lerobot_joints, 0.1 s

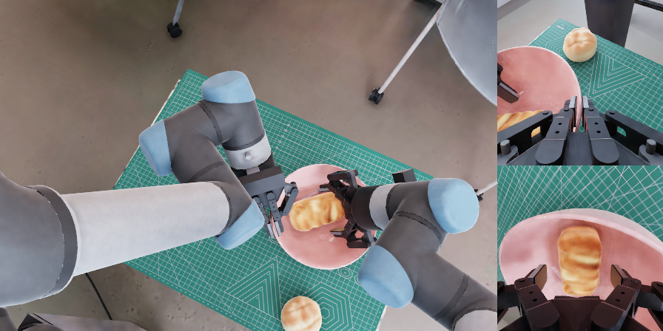R joints -189 -68 123 -137 -62 30, 494 -81 76, -3 48 -88, -66 -67 -34, 76. L joints -208 -64 120 -138 -131 116, 411 -1 91, -40 -53 -75, -67 73 -16, 6. Camera 224 -47 951, 30 16 -94, 47 -88 0
{"right_j1.pos": -189.5, "right_j2.pos": -68.2, "right_j3.pos": 122.6, "right_j4.pos": -137.3, "right_j5.pos": -62.3, "right_j6.pos": 29.6, "right_grip.pos": 89, "left_j1.pos": -207.7, "left_j2.pos": -64.0, "left_j3.pos": 119.6, "left_j4.pos": -137.7, "left_j5.pos": -131.2, "left_j6.pos": 115.8, "left_grip.pos": 8}

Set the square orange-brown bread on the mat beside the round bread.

{"right_j1.pos": -188.7, "right_j2.pos": -66.1, "right_j3.pos": 123.7, "right_j4.pos": -141.4, "right_j5.pos": -61.7, "right_j6.pos": 30.9, "right_grip.pos": 89, "left_j1.pos": -207.7, "left_j2.pos": -64.0, "left_j3.pos": 119.6, "left_j4.pos": -137.7, "left_j5.pos": -131.2, "left_j6.pos": 115.8, "left_grip.pos": 0}
